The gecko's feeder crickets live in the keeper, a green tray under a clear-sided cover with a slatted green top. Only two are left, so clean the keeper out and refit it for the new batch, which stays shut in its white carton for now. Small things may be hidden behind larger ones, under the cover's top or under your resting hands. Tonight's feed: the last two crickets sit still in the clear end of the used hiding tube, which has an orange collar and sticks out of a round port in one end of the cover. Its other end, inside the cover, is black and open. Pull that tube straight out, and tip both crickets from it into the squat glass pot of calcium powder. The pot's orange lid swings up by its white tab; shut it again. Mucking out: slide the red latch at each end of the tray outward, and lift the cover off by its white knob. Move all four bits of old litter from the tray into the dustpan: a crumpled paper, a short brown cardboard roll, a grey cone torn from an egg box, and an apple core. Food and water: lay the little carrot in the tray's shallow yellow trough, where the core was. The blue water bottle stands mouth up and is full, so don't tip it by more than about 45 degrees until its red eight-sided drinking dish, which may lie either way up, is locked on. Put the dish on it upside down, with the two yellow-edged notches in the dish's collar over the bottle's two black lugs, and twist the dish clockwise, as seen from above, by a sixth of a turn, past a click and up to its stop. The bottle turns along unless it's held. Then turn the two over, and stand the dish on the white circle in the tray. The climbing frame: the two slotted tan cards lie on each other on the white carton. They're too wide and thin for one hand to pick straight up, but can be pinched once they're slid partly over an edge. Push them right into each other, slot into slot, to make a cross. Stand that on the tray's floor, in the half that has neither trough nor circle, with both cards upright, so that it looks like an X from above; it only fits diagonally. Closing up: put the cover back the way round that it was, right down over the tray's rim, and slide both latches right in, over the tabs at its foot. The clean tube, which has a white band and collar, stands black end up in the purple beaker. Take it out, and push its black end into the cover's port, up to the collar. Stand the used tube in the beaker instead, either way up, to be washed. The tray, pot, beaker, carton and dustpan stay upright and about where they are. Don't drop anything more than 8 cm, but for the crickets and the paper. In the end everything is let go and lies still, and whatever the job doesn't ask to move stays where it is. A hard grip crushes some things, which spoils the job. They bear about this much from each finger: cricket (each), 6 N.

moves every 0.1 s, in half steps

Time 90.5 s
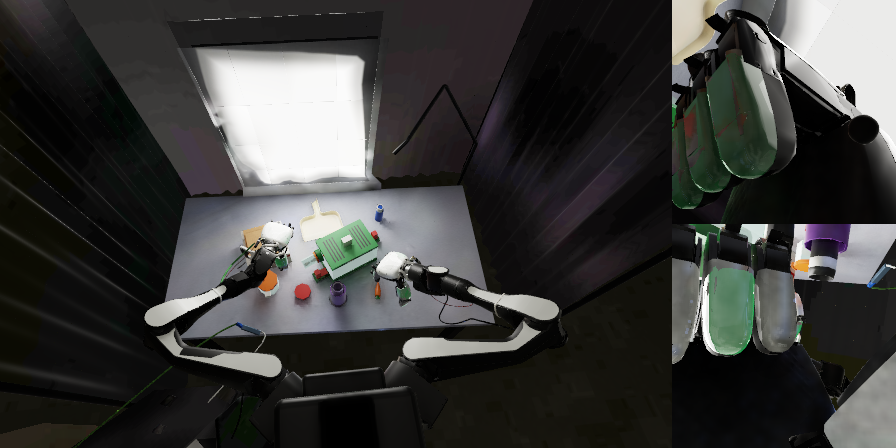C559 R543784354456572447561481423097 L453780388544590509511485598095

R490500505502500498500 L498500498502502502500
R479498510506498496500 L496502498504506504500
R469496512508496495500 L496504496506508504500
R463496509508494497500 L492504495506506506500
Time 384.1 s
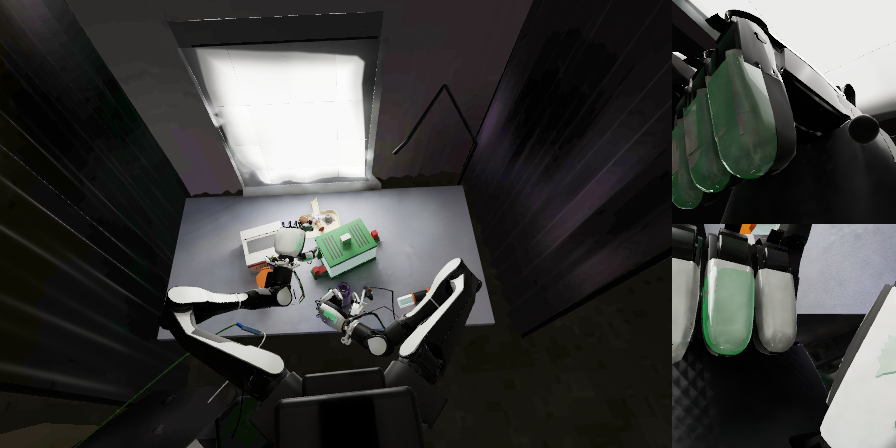C559 R503784349508588547598501481052 L477765390575549545486445582055

R497508490502498498500
R498506494
R498504496
hold
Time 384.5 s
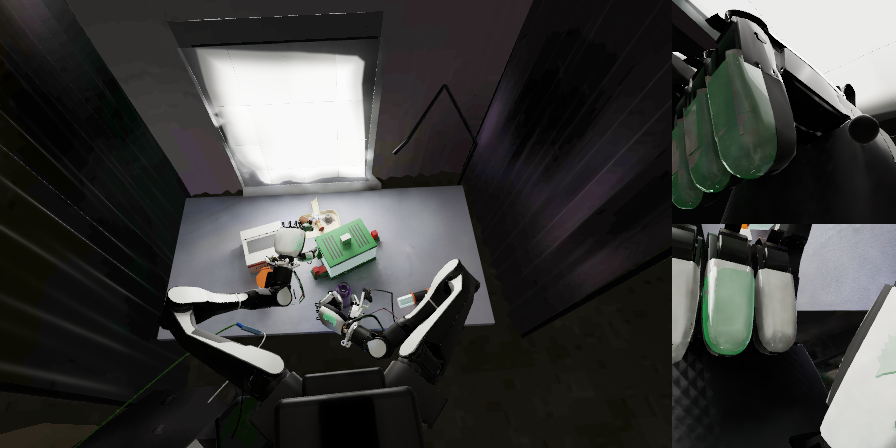C559 R502785348509588547598500481052 L477765390575549545486445582055

hold
hold
R501502508
R503506514
R503506518
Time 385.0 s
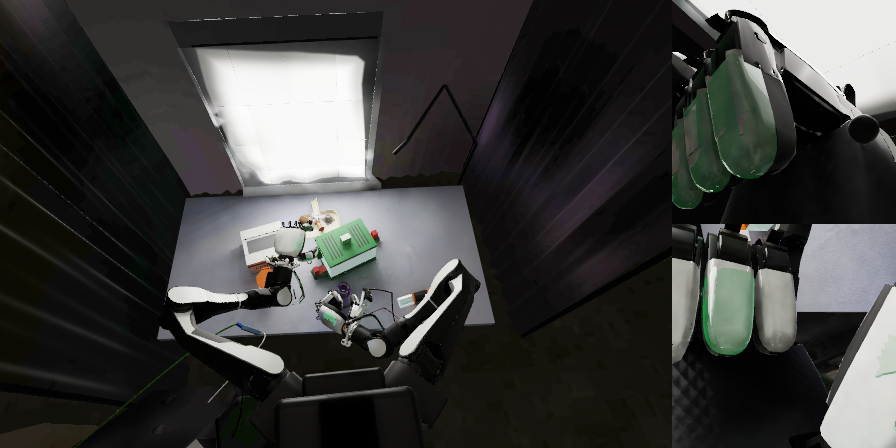C559 R502786349509588547598500481052 L477765390575549545486445582055

R504504520
R503502518
R503502516
R501504516
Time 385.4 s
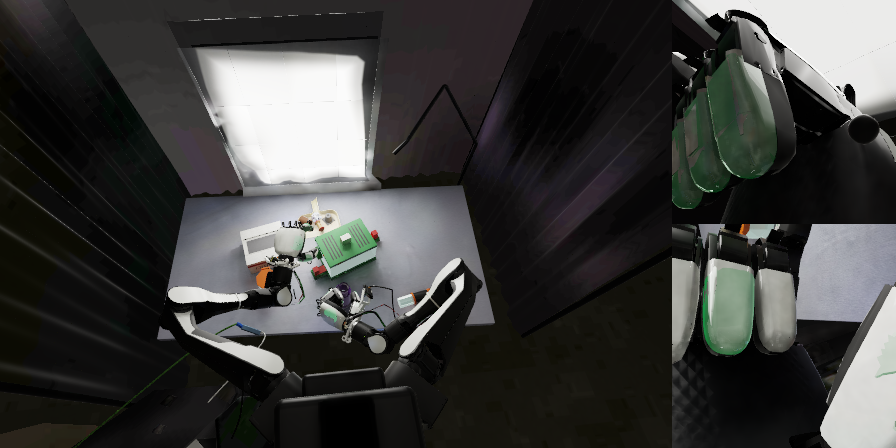C559 R503787352509588547598500481052 L477765390575549545486445582055

R501502510
R501502510
R501502508
R501502510
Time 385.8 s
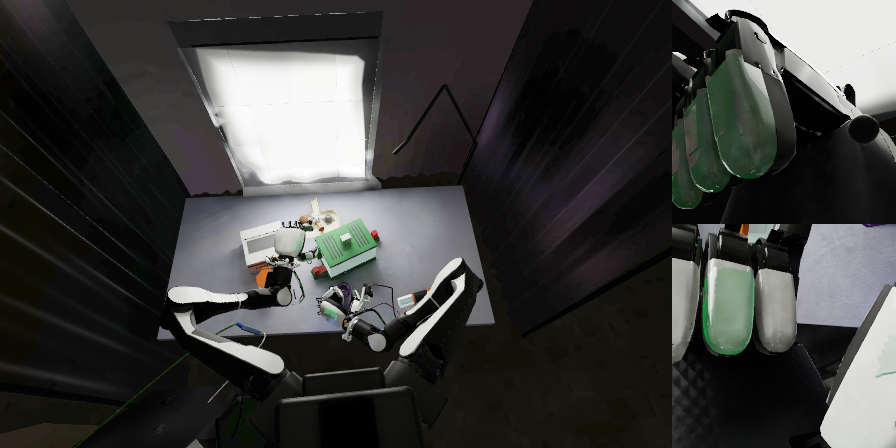C559 R503787353509588547598500481052 L477765390575549545486445582055

R501502512
R501502512
R503502512
R503502512
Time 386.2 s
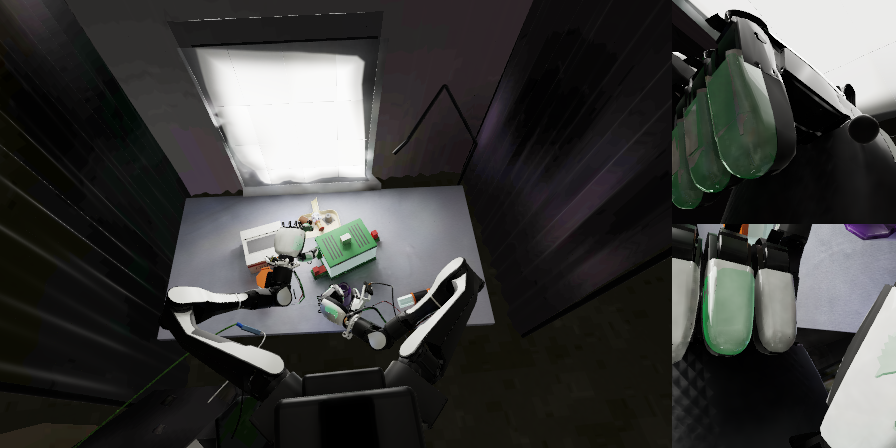C559 R503788355509588547598500481052 L477765390575549545486445582055

R503502512
R503502512
R501502512
R501502508
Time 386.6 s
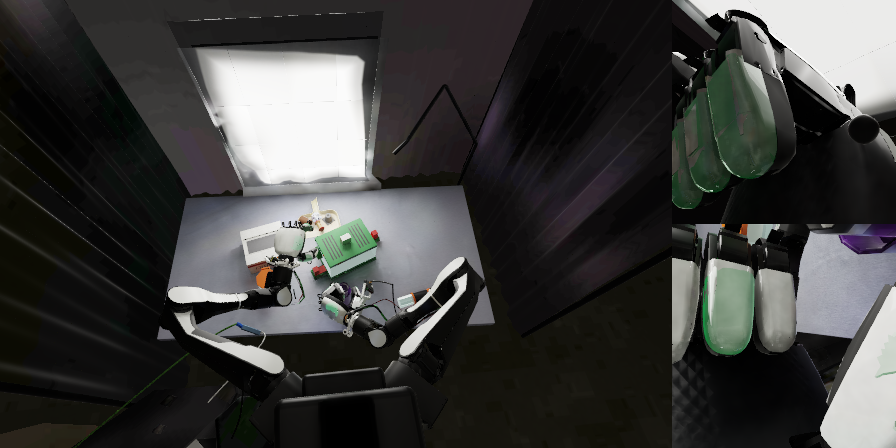C559 R504789357509588547598500481052 L477765390575549545486445582055

R500500506502500500460
R500500502502500500460
R500500500500500500460
R500500500500498500470
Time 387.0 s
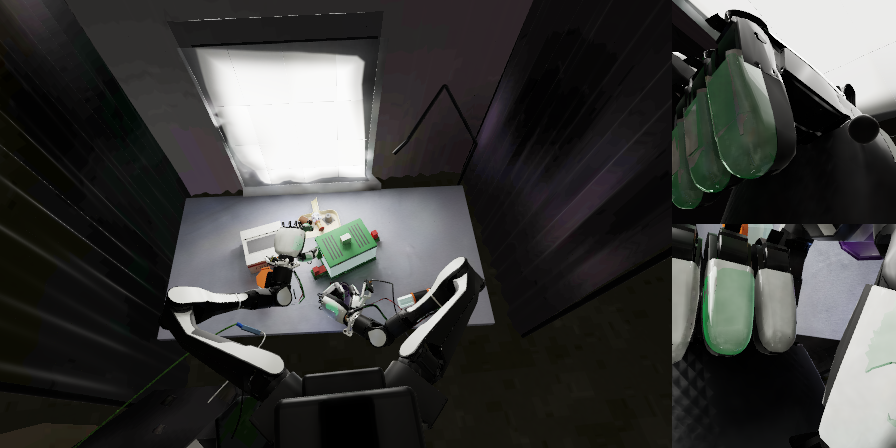C559 R504789358509587548598500481033 L477765390575549545486445582055

R500500500500498500470
R500500500500500500470
hold
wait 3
R500488500
